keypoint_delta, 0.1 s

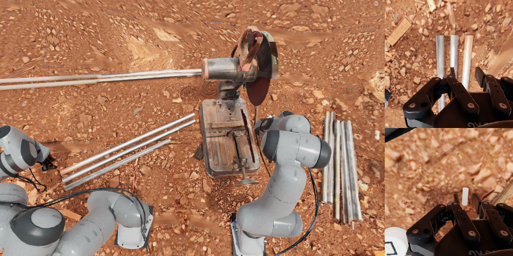R 518 1236 578, 1 100 0, -77 0 -64, 29. L -686 1032 355, 0 100 0, -47 0 88, 41. Camera 1249, 2 87 48, 100 -2 0

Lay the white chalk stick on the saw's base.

R500500500491500493509500507 L500500500502500496498500504
